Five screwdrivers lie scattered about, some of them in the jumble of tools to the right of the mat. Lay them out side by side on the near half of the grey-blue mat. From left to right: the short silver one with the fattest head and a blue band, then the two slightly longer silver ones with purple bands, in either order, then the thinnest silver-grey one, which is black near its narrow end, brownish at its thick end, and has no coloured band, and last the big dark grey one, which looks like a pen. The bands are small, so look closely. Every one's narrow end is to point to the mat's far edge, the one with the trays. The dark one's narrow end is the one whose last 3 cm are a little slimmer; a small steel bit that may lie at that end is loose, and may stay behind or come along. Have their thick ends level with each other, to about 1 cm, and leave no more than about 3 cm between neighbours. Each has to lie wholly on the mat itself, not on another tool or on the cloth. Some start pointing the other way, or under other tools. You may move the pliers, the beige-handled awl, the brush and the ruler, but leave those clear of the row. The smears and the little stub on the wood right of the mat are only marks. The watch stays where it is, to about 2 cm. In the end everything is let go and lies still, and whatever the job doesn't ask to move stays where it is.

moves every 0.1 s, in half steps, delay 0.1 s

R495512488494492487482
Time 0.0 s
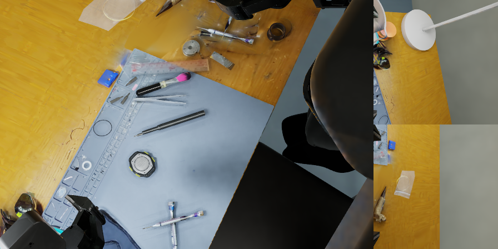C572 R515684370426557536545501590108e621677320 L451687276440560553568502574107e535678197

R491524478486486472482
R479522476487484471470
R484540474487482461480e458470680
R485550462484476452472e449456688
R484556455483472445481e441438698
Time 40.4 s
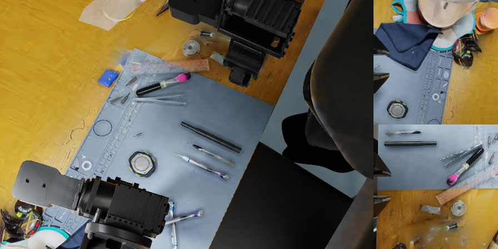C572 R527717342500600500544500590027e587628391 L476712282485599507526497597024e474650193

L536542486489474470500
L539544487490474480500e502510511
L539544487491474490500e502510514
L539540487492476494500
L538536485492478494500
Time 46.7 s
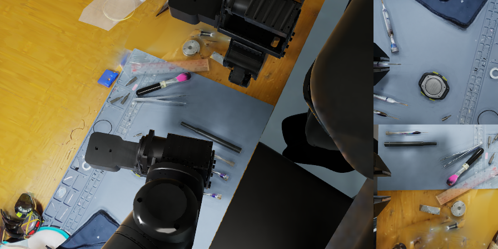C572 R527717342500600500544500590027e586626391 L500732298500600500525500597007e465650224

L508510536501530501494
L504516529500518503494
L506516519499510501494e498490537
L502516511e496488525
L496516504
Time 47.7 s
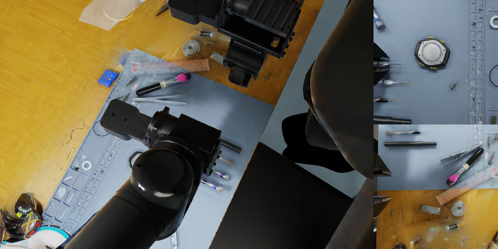C572 R527717342500600500544500590027e586626391 L501738305500600500543500590007e465648235

L503512500
L503506497
L504502499e497494505
Le497494505
hold
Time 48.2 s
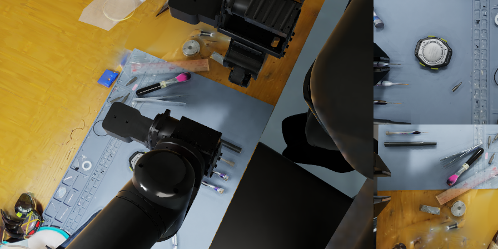C572 R527717342500600500544500590027e586626391 L502740305500600500543500590007e465648236

hold
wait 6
L499500501500500500514
L499500501500500500509
L499500501500500500506
hold
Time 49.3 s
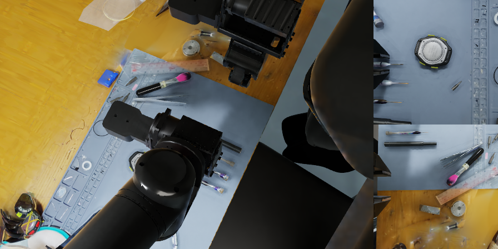C572 R527717342500600500544500590027e586626391 L502740305500600500544500590014e465648236

hold
hold
L500484500
L500468500
L496464496501504501500
L495468491501508501500
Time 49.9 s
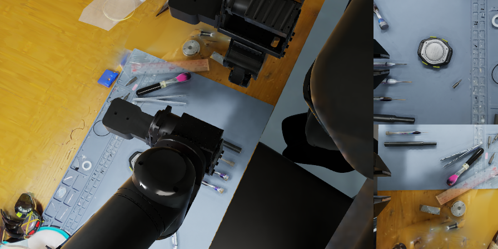C572 R527717342500600500544500590027e586626391 L502736305500600500544500590014e464646236

L494478481500520500500
L492486473500530500500
L489492470500534500505
L490494468499536501505
L488498468500536503507
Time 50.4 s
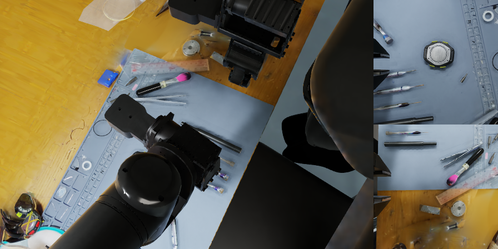C572 R527717342500600500544500590027e586626391 L501732299501600500564500577016e460640232

L489500467501536501505
L489500467500536500506
L490498468499536501500
L489498470499536501500
L490500468500536500500
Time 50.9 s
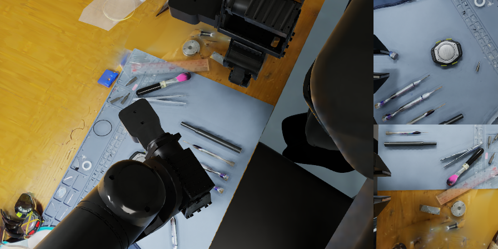C572 R527717342500600500544500590027e586626391 L500732291500600500586500552024e457634231

L488500468501534501500
L490500468499532501500
L494500478499520501500
L495500486501518501500e499500490
L497500484500520500500e499502490
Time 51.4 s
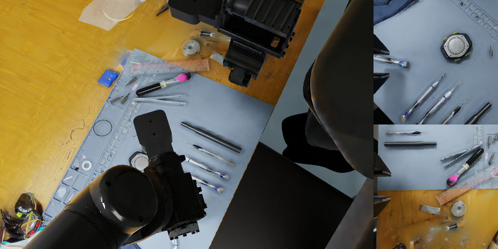C572 R527717342500600500544500590027e586626391 L498732285500600500596500527024e455630230

L498500486499516499500
L498500489500514500500
L496500493501508501500
L499500490500508500500
L498500489500510500500
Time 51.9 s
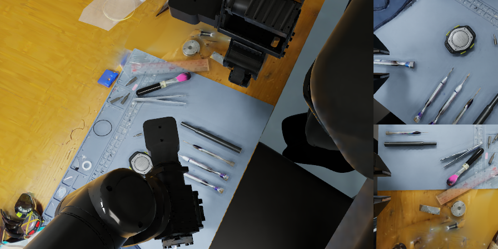C572 R527717342500600500544500590027e586626391 L497732282500600500599500515024e455629229

L495500488500512500500
L498500491500506500500
L497500497
hold
hold
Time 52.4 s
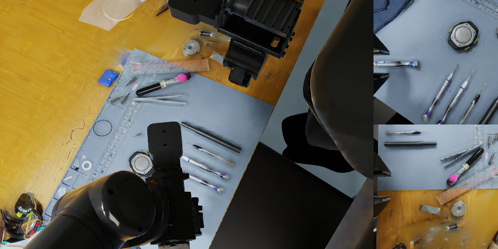C572 R527717342500600500544500590027e586626391 L497732280500600500600500509024e455629229

L499512499
L497524497
L503530495
L504530496
L504526496
L503520497
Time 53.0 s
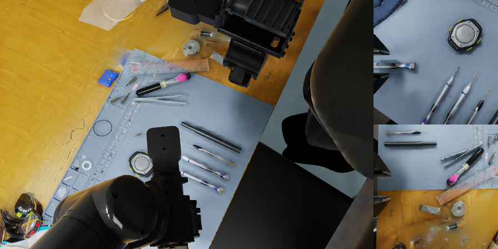C572 R527717342500600500544500590027e586626391 L496737280500600501600500509024e456631229

L503514497
L504512499
L503508497499500499475
L503504497499500499475
L501502499500500500485
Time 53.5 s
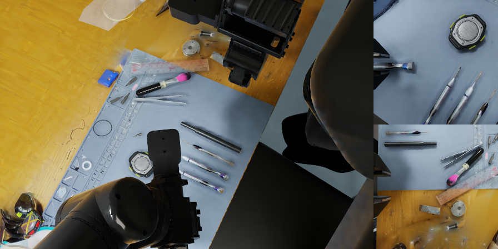C572 R527717342500600500544500590027e586626391 L496740280500600500600500509012e456632230

L503500500500500500492
L503500500500500500492
L503500497500500500492
L501488499
L501474499
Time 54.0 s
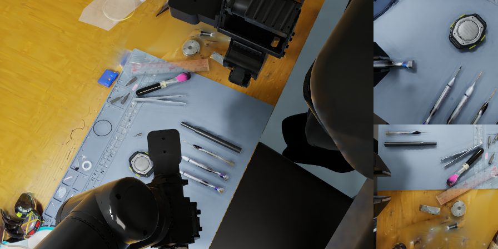C572 R527717342500600500544500590027e586626391 L497740280500600500600500509009e456632230

L497462503
L496456504
L496472504
L496488504e502502493
L497498503e502508496
